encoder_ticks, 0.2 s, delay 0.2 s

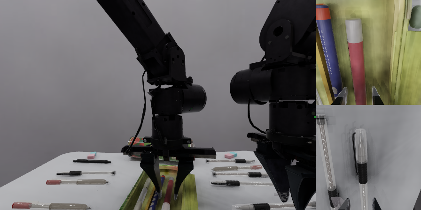R joints 26 95 41 -32 2 108, 220 -197 42, 1 0 -100, -99 -12 -1, 23. L joints -48 133 92 -47 -2 -40, 283 -18 18, 0 0 -100, -16 -99 0, 25. Camera -28 -8 190, 100 2 -3, 2 -100 -1
2346,3128,2513,1681,2070,3282,23,1500,3556,3097,1512,2025,1596,25

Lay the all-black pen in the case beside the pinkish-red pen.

2346,3128,2513,1681,2070,3282,23,1502,3559,3095,1517,2025,1593,18
